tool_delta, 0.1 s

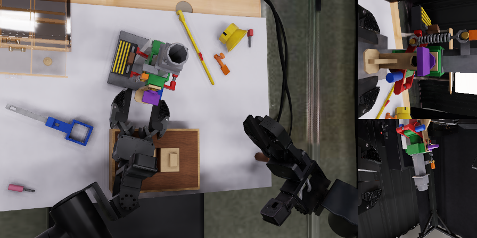R 364 612 22, -71 -19 67, 20 -98 -7, 16. L 154 752 86, 21 25 95, 98 0 -22, 55. Camera 876, 30 95 4, 95 -30 0

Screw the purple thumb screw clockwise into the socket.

R500500500500500500500 L499502469501499503499
